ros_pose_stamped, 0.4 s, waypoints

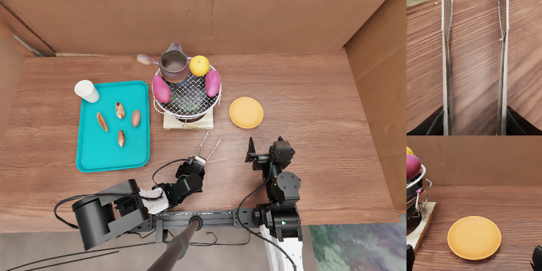R 246 -248 217, 98 0 -21, 0 -100 0, 93. L 206 -21 15, 66 -40 -64, -52 -85 -1, 43. Camera 66 -30 849, 31 -2 -95, -3 -100 1
right_pose: {position: {x: 0.2462, y: -0.2481, z: 0.2165}, orientation: {x: -0.777, y: 0.000, z: -0.630, w: 0.001}}
right_gripper: {position: 0.0932}
left_pose: {position: {x: 0.2060, y: -0.0212, z: 0.0146}, orientation: {x: 0.871, y: -0.248, z: 0.408, w: 0.110}}
left_gripper: {position: 0.0434}

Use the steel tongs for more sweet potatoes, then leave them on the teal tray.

right_pose: {position: {x: 0.2463, y: -0.2483, z: 0.2165}, orientation: {x: -0.777, y: 0.000, z: -0.630, w: 0.001}}
right_gripper: {position: 0.0934}
left_pose: {position: {x: 0.1995, y: -0.0136, z: 0.0825}, orientation: {x: 0.859, y: -0.236, z: 0.439, w: 0.120}}
left_gripper: {position: 0.0414}
